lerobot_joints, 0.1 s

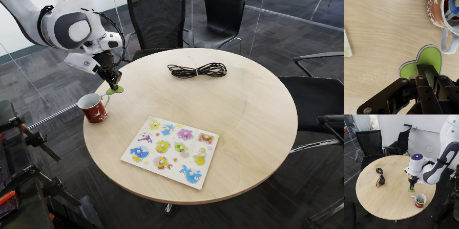R joints 12 43 3 -122 -10 166 6, 528 155 125, 1 0 -100, -28 96 0, 12. Camera 341 -493 589, 39 56 -73, 75 -65 -9
{"j1.pos": 11.8, "j2.pos": 42.8, "j3.pos": 3.0, "j4.pos": -121.7, "j5.pos": -10.1, "j6.pos": 165.9, "j7.pos": 6.2, "grip.pos": 13}

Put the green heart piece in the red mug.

{"j1.pos": 20.7, "j2.pos": 35.4, "j3.pos": 0.7, "j4.pos": -136.4, "j5.pos": -9.8, "j6.pos": 172.5, "j7.pos": 14.7, "grip.pos": 1}
